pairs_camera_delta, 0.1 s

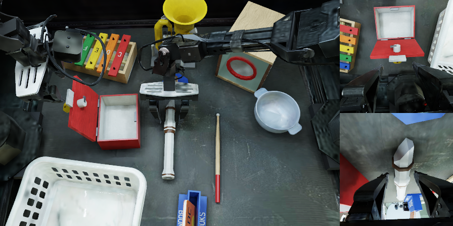R 0 24 828, 1 78 62, 100 2 -5, 47. L -236 -56 647, 27 41 87, 7 89 -44, 55. Camera 770, -1 -45 -89

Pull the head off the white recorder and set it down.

R: position x=+0 y=+6 z=-2 rotation rx=-0.1 ry=-0.1 rz=-0.6 grip=+1 | L: position x=+0 y=+0 z=+0 rotation rx=+0.0 ry=+0.0 rz=-0.1 grip=+1
